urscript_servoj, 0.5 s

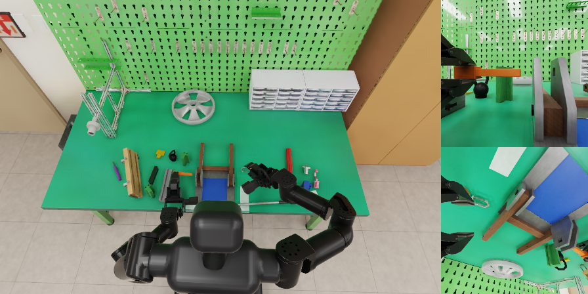R joints -61 -58 89 -107 19 13 26, 533 -149 143, 56 44 -70, 54 44 71, 45. L joints 1 31 -41 -89 -50 36 25, 521 250 75, 100 3 -1, -1 0 -100, 20. Camera -151 -29 1428, 54 2 -84, 4 -100 0
servoj([-1.0577, -1.0086, 1.5531, -1.8652, 0.3230, 0.2201, 0.4541]) # right
rq_move(150) # right
servoj([0.0115, 0.5339, -0.7087, -1.5570, -0.8719, 0.6301, 0.4310]) # left
rq_move(208) # left

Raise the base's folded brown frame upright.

servoj([-1.1631, -0.8206, 1.6322, -1.6299, 0.5659, -0.0116, 0.5571]) # right
rq_move(152) # right
rq_move(237) # left
